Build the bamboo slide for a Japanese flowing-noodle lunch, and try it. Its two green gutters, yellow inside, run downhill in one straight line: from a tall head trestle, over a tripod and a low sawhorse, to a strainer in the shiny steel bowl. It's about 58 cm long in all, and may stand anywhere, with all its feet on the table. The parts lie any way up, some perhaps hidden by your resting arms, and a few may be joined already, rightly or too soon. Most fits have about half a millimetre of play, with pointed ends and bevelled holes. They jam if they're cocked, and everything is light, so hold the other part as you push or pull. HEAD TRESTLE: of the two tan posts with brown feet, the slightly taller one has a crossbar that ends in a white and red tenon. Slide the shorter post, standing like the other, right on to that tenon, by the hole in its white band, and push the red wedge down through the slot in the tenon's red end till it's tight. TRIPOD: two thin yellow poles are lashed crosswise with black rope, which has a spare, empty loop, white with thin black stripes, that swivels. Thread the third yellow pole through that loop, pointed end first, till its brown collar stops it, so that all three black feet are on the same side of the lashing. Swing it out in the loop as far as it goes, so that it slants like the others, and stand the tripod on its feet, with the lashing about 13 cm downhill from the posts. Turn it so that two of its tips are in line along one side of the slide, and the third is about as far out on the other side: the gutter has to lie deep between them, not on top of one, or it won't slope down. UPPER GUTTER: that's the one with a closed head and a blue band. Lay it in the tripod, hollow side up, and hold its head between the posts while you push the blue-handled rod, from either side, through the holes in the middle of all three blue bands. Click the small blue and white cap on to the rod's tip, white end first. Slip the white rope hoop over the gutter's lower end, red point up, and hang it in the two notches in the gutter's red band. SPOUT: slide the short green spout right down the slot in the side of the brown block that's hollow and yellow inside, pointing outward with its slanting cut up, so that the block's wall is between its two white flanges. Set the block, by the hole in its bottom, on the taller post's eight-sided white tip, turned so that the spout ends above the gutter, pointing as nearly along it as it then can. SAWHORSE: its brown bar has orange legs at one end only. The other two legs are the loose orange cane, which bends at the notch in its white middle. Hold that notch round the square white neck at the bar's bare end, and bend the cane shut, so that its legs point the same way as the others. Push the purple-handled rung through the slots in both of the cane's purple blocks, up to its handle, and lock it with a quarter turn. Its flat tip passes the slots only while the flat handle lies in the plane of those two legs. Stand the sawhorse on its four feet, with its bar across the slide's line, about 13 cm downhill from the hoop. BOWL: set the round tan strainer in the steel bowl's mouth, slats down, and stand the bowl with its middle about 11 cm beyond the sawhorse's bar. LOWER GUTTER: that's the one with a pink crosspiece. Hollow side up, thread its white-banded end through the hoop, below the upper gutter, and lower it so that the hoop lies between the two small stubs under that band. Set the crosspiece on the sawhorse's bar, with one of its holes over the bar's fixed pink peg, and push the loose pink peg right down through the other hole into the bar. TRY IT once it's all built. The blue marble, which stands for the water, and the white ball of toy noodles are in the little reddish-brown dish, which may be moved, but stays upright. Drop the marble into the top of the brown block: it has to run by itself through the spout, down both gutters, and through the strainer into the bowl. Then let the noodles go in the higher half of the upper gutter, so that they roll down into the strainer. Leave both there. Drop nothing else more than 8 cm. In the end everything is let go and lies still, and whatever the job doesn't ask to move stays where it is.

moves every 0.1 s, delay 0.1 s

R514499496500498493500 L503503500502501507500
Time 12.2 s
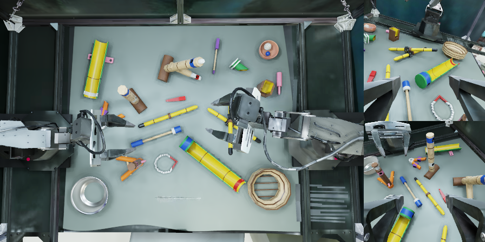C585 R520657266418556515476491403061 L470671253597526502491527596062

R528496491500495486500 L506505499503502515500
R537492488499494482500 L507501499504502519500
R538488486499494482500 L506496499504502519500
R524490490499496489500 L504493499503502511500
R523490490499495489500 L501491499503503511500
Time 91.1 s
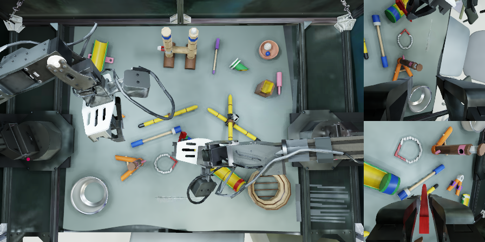C585 R499678245445584502584555501010 L470640253528580446489558581029

R497470477513481505490 L514490490502520487500
R498471477513481504490 L514489490502520486500
R497470477513482504490 L514490489502519486500
R498471477513482504490 L514490489502519486500
R498471477513482504490 L514490489502519486500
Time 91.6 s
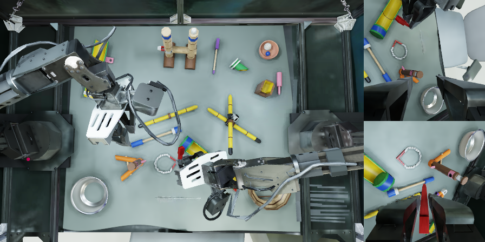C585 R500670235443582501577553536010 L475639250525577441523554581029

R498471477513482504490 L514490489501519486500
R498470477512482505490 L513489488501519485500
R498471477512482505490 L513490488501519485500
R498470477512482505490 L512490487501519485500
R499470477513482504490 L513490487500519485500
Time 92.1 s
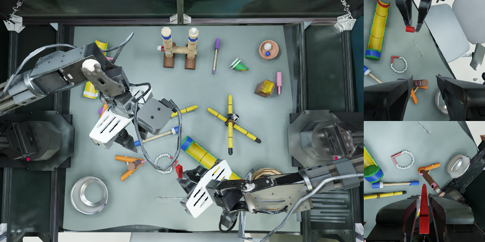C585 R500662224440580500561545566010 L480638247522574436554545571029

R499470477513482504490 L512490487500519485500
R499471477513482504490 L512489487500519485500
R499471477512482504490 L512489487500519485500
R498477486507488504490 L512489486500518484500
R497484494503495503490 L512490486500518484500
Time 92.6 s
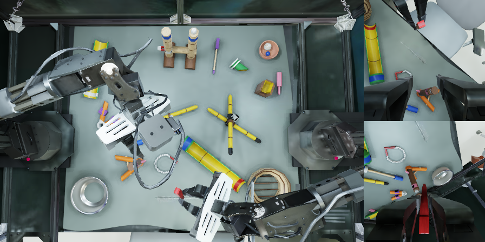C585 R501654214439579498539532587010 L485638243517571432579531552029

R497488500 L511490485499518484500
R497489500 L511489485499518484500
R497490500 L511489485499518483500
R497490500 L511490485499518483500
R497490500 L510489485499517483500
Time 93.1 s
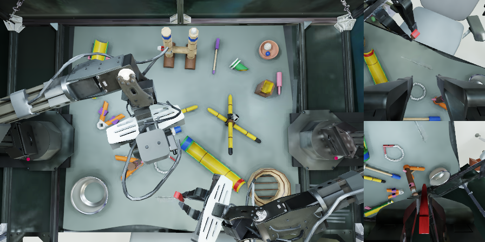C585 R501654214439579498538531587010 L489638238514568428595512529029

R497490500 L509489485498517484500
R497490500 L509489485498517483500
R497490500 L509489484498518483500
R498492500 L509489484498517483500
R499495500 L508489484498517483500
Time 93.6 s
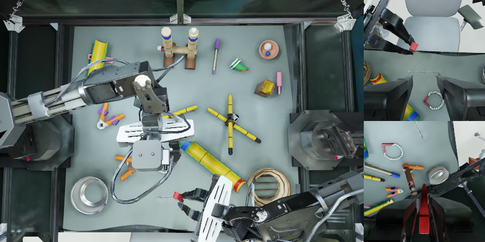C585 R500652214438578498538532587010 L494638234509564424599490504029

R499497501 L507489484498516484500
R500497500 L506489486498514486500
R500498500 L504489487497512488500
R500498500 L503489488497511488500
R500497500 L503488488498510488500
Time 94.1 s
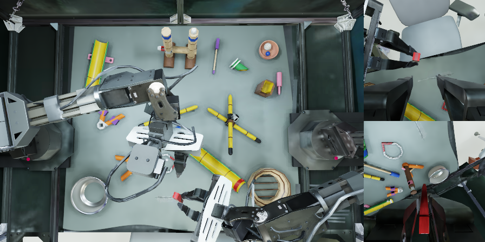C585 R500652214438578498538532587010 L496638230505561421595473485029

R500498500 L504488488498510488500
R500498500 L502488490498508490500
R500498500 L500488492498505494500
R500498500 L499488494498502496500
R500498500 L499489495499501497500
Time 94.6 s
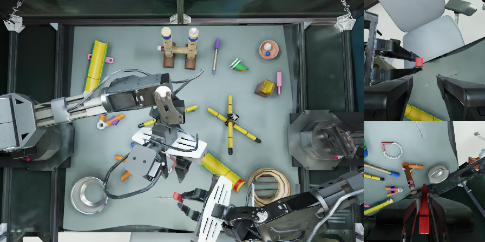C585 R500652214438578498537532587010 L498638228503560420591464477029

L499489495499501497500
L498489496499501497500
L498489496499501497500
L498488496499501497500
L498488495499501497500
L498489495499501497500
L498488495499501497500
L498488496499501497500
L498488495499502497500
L498489496499501497500
L499489495499501497500
L498489495499501497500
L498488496499501497500
L498488496499501497500
L498488495499501497500
L498488496499501497500
L498489495499501497500
L498488495499501497500
L499489496499501497500
L498489496
L498488495499501497500
L498488495
L498489496
L499489496499501497500
L498488495499501497500
L498488495
L498488496499501497500
L498488495499501497500
L498488495499501497500
L498488495
L498488496499501497500
L498488496499501497500
L499490496
L499490496
L499490496
L498490497
L499491497
L499491497
L498490497
L499496491
L501500484
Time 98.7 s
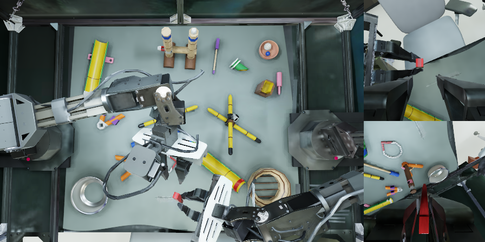C585 R500652214437578498537532587010 L498638227503560420590463477029

L500504480
L498504481
L497500488
L496498490
L496496491
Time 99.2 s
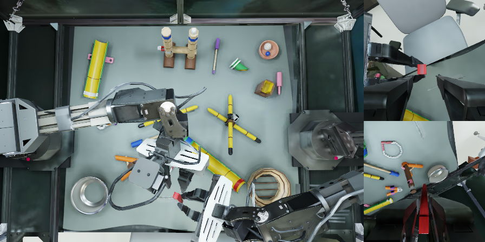C585 R500652214437578498537532587010 L499643221503559420590463477029

L496496490
L496496490
L496496490
L496496491
L496494493
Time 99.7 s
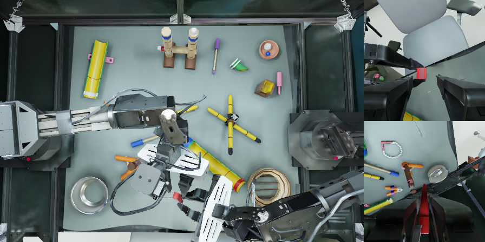C585 R500652214437578498537532587010 L499645218503559420590463477029

L496493495
L495491496
L495491497
L495491497
L496491497
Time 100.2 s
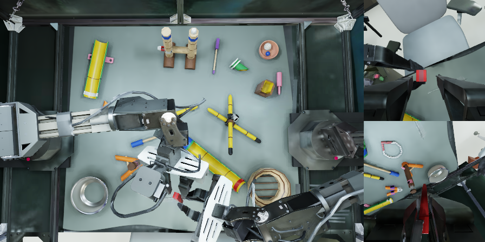C585 R500652214437578498537532587010 L499645217503559420590463477029

L496491498
L496490497
L496490497
L496490497
L496490497
L496490497
L496490497
L497492498
L498496499
L499498499
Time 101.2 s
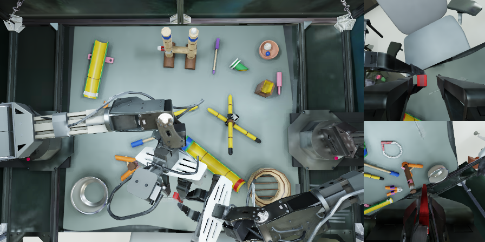C585 R500652214437578498537532587010 L499643217504559420589462476029

hold
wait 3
L500499499499500501471
L499500500500500501471
L500500500500500500485
L499501501500501501490
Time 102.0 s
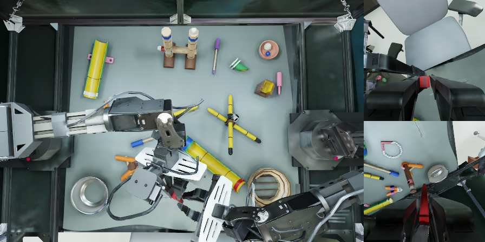C585 R500652214437578498537532587010 L499643217504559419589461477012

L500501501500501501490
L499501501500501501490
hold
hold
hold
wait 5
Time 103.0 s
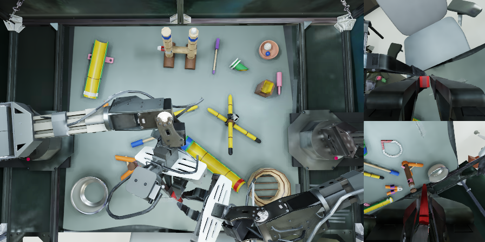C585 R500651215437577498537532587010 L498642217504559419589461476011

R501501498 L500502499
L500501499
L500501499
L500502498
hold
L501502499
L501501499
L500502498
hold
L500501498
R501499499
R501498499 L500501498
R500498499500500500517 L500501498
R500498499500500500517 L500501498
R500498499499500500513
R498498503 L503501501
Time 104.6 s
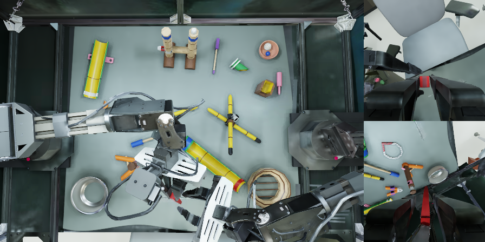C585 R501652213438578498537532587025 L497642216501559419589462474011

R497497505 L504501504
R496498505 L504501504
R496497506 L504501504
R496497506 L504501504
R496497506 L504501504
R496497506 L505501504500497499490
R496497506 L505501504500497499490
R497497505 L504501504
R497497505 L504501504
R498498503 L503501504
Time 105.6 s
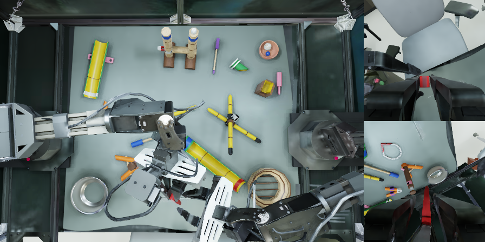C585 R500651214438578498537532587025 L497642216501559419589462474011

L503501503
L503501503
L504501504
L503501504
L503501503
L502501504
L502501504
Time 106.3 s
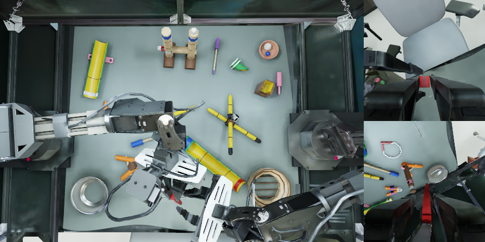C585 R500651214437578498537533587025 L498643216502559419589462475011

L502501504
L502500503
L502500503
L502501504
L502501503
L501501503
L502500503
L502500504
L502500503
R507492499 L502500503
R514484500 L502500503
R519477500 L501501503
R520476497 L501500503
R522480506501502500500 L501501503
R523484514502504500500 L501500503
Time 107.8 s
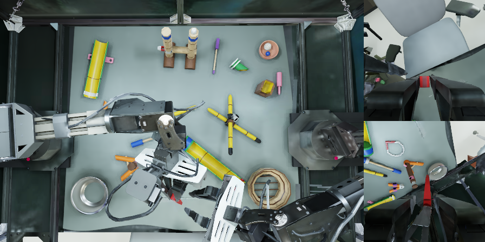C585 R507642216437577499538532587025 L498643216502559419589462475011

R523493525503507500528 L501500503
R523502533504509498528 L501500503
R522507536504509498517 L501500502
R521509539505511498500 L501500503
R522510539505511498500 L501500503
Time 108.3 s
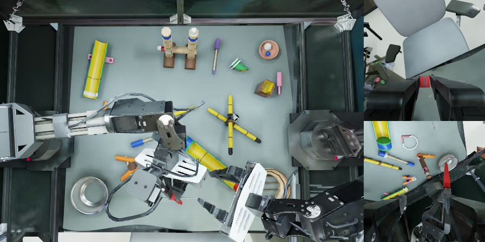C585 R515638229436576509548530583053 L498643216503559419589462475011

R523511539505511498500 L500500503
R524512538504511498500
R524512539505512499500
R525513538505512498500 L499498500
R525513538505512498500
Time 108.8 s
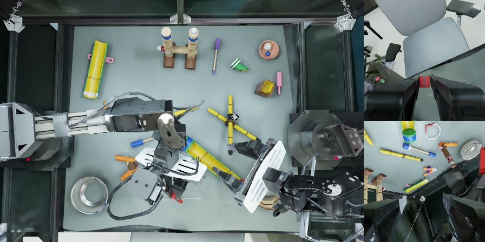C585 R525639245437574524560527575053 L498643216503559419589462476011

R525514537505512498500
R525514537506512498500
R525515537506513498500
R525514538507514498500
R524514536507514498500
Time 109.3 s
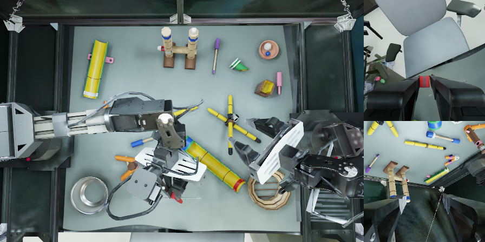C585 R536641261442571540573524564053 L498643216503559419589462476011

R523513537507514498500
R521513538508516497500
R517512532507513497500
R512510532508514497500
R509509535510517497500
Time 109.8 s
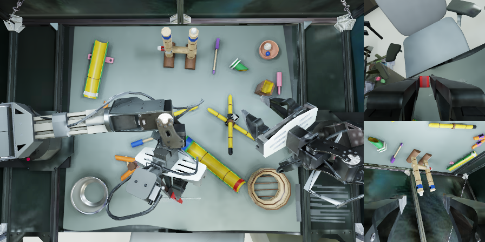C585 R544642275451566557584521550053 L498643216503559419589462476011

R500507538512520496500
R493507537513520495500
R482504534512518495500
R476502532512517496500
R471505530512515496500
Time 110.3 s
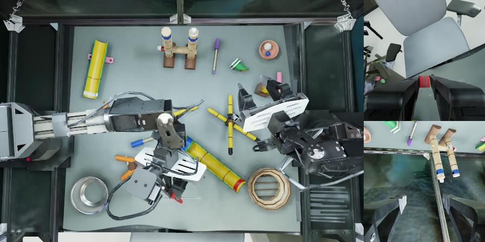C585 R539642292474555579596511524053 L498643216503559419589462476011

R469507527512514496500
R467510526512513496500
R468513526511512496500
R479510517508508497500
R480512517508507497500
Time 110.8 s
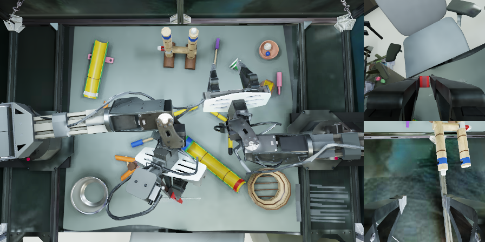C585 R527645301488545589599506510053 L498643216503559419589462476011

R476515519509507497500
R481514516507506497500
R482516518507507497500
R479519519508507498500
R483516516507506498500
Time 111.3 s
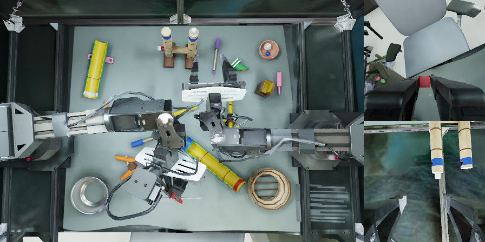C585 R517652307497536593600504501053 L498643216503559419589462476011

R487515517507505498500
R488515516507504498500
R489516516506504498500
R492513513505504498500
R495508512504503499500
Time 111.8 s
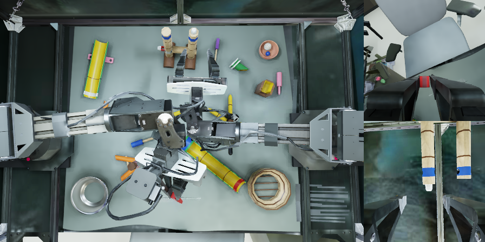C585 R511659314504529596600502496053 L498643216503559419589462476011

R498505511503502499500
R500504511503501499500
R500503510
R500504509
R500504509
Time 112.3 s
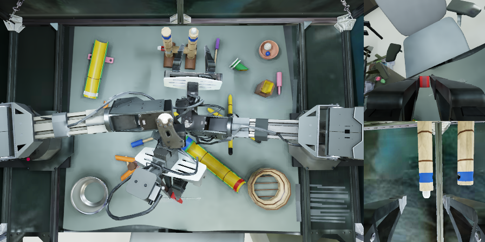C585 R510661317505527596600502494053 L498643216503559419589462476011

R500503509502501500500
R500502506
R500500504
hold
hold
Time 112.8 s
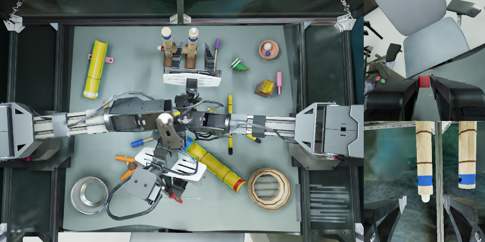C585 R510661319505527596600502494053 L498643216503559419589462476011

R501500502
hold
hold
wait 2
R502500501
hold
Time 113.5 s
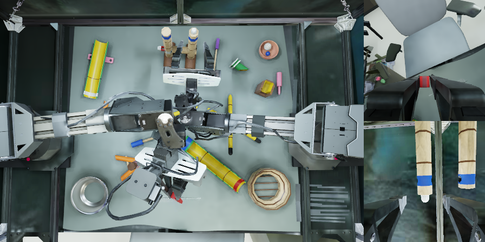C585 R510661320505526596600502494053 L498643216503559419589462476011

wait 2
R501502506
R502504513
R502504512
R502504512
R500504510
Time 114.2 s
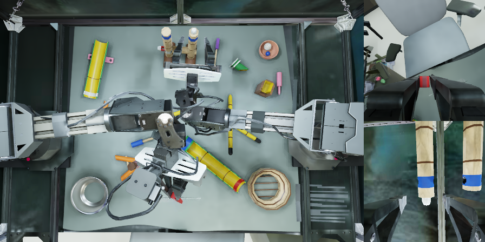C585 R511662324506526596600502493053 L498643216503559419589462476011

R499504509
R500504509
R500503508
R500503506
R500503507
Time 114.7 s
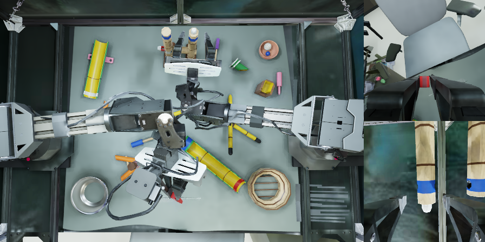C585 R511663328506526596600502493053 L498643216503559419589462476011

R500503507
R500502505
R499501503
hold
hold
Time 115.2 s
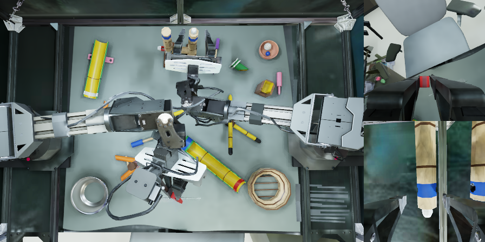C585 R511664329506526596600502494053 L498643216503559419589462476011

hold
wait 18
R501500500500500500460
R500500500500500500460
R500500500500500500460
R501500500500500500475
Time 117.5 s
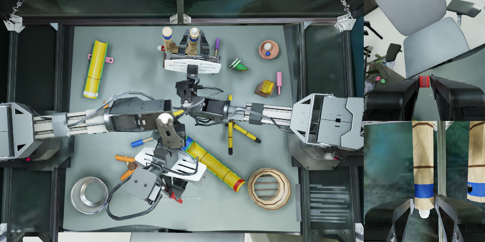C585 R511664330506526596600502494026 L498643216503559419589462476011

R500500500500500500475
R500500500500500500475
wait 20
L500488518500498501490
L500475537501496502490
L499475549501490503490
L497482549502485504490
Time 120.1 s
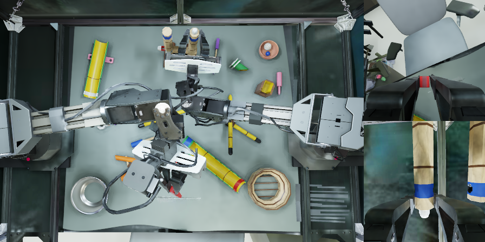C585 R511664330506526596600502494026 L497637226505559420591464480011

L497489531502488503490
L493495523502487504490
L490502522502483507490
L488506526502479507490
L487509529502478507490
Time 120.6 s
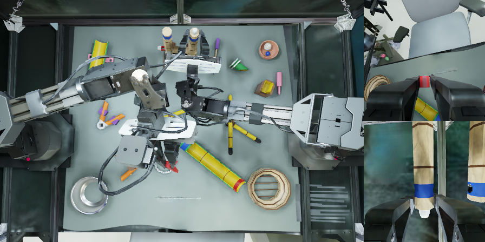C585 R511664330506526596600502494026 L494635239522563425596472504011

L486513528502478508490
L485516526502478508490
L485518527502478508490
L486518529502477507490
L487520532502477507490
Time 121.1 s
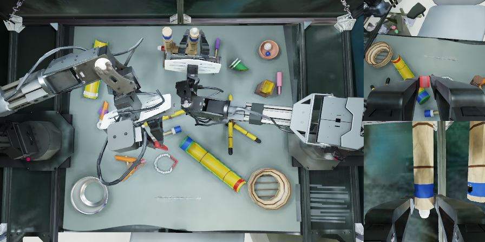C585 R511664330506526596600502494026 L488640249537567436593481533011

L488521534502478507490
L490520537502478508490
L491520540501478507490
L493519541501478507490
L494518543501478507490
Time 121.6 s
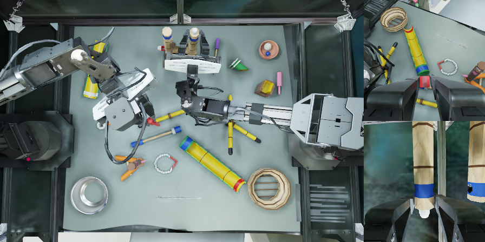C585 R511664330506526596600502494026 L484647265549573452578488561011

L497514531500485505490
L498513532500486504490
L498513536500485505490
L498513534499486505490
L498514537499485505490
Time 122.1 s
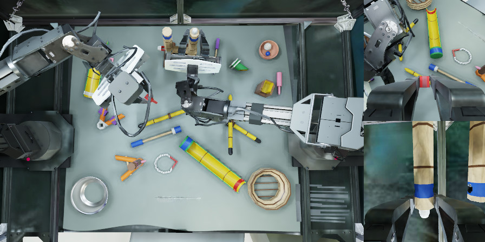C585 R511664330506526596600502494026 L482650279555576464562492578011

L500513540499485504490
L501512541500485504490
L501510544500485504490
L501509545500485504490
L500509546500485503490
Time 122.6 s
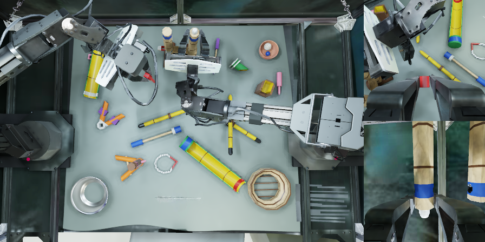C585 R511664330506526596600502494026 L481654294557579476544496590011

L499510547500484503490
L499511547500484503490
L498512548500484503490
L499516546500485503490
L500519545500486502490
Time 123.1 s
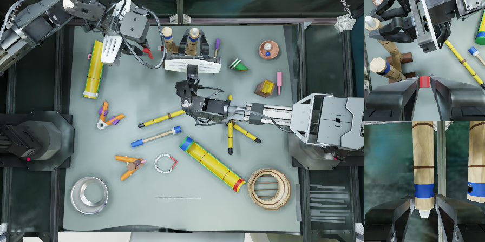C585 R511664330506526596600502494026 L480658313558581488522499598011

L501521543500486502490
L506524534501490502490
L510525524501493501490
L512525516501496501490
L511521512500496501490
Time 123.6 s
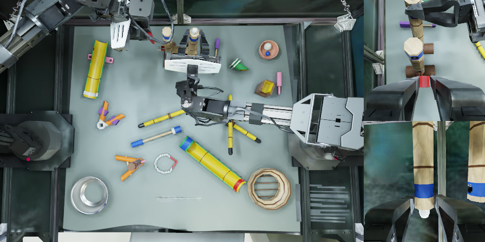C585 R511664330506526596600502494026 L481667325558582496508499600011

L510517508
L509514505
L508513503
L507512501
L506512501
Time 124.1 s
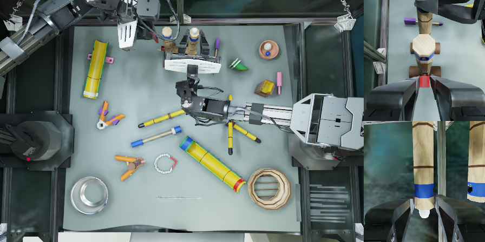C585 R511664330506526596600502494026 L483672327557582498505499600011

L505514499
L505516499
L504515498
L503512498
L502510498
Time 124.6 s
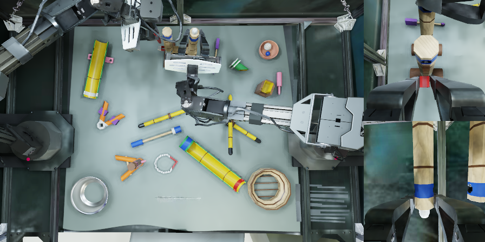C585 R511664330506526596600502494026 L485674328558582498504499600011

L502507498
L501508498
L501508498
L502508498
L502508498
L502508498
L501507499
L501508499
L501506499
L501505499
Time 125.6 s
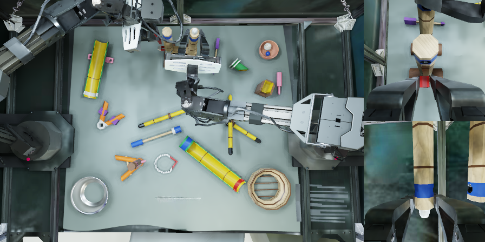C585 R511664330506526596600502494026 L485675327557582498505499600011

L501505498
L500505499
L500505499
L501504499
L501504499
L500505499
L501505499
L501505499
L501504499
L501504499
L501507499
L502509500
L502510500
L503509499
L503510498500501500490
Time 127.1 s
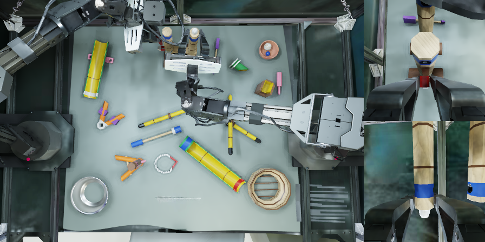C585 R511664330506526596600502494026 L486678327557582498505499600011

L503509499
L502508499
L501505499
L500502499
L500502499
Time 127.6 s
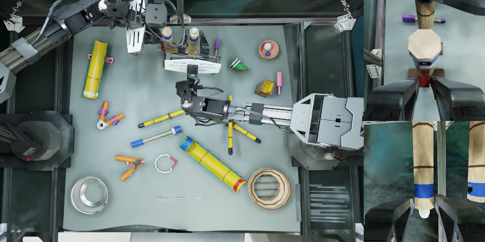C585 R511664330506526596600502494026 L487680327557582497506499600011

L500502499
L500502499
hold
L500502499
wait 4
L500503500
L500505500
L500505501
L500506501
L500507500
